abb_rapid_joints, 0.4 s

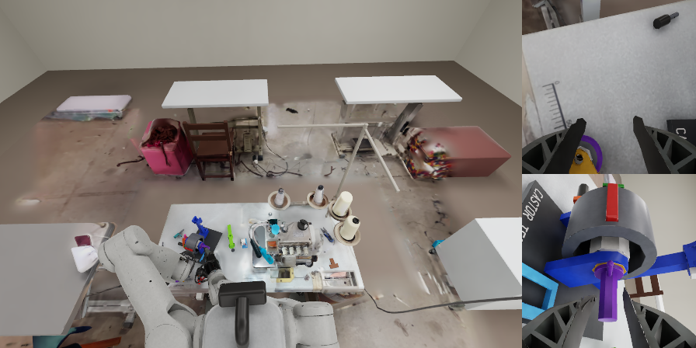R joints -77 -92 19 -82 -54 46 -1, 396 239 88, 86 43 -29, 39 -15 91, 28. L joints -35 -59 98 -121 142 -36 -1, 320 408 56, 29 39 -87, 92 -36 14, 47. Camera -71 -56 1216, 66 -2 -75, -5 -100 -2
T_ROB_R: MoveAbsJ [-77.3,-92.4,18.8,-82.2,-54.4,45.9,-1.2], vmax, fine, tool0;
T_ROB_R: g_MoveTo 28.3;
T_ROB_L: MoveAbsJ [-34.6,-58.5,97.8,-121.5,141.5,-35.7,-1.4], vmax, fine, tool0;
T_ROB_L: g_MoveTo 46.7;

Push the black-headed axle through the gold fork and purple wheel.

T_ROB_R: g_MoveTo 29.5;
T_ROB_L: MoveAbsJ [-18.2,-60.2,105.6,-118.7,150.8,-56.6,-29.9], vmax, fine, tool0;
T_ROB_L: g_MoveTo 42.1;
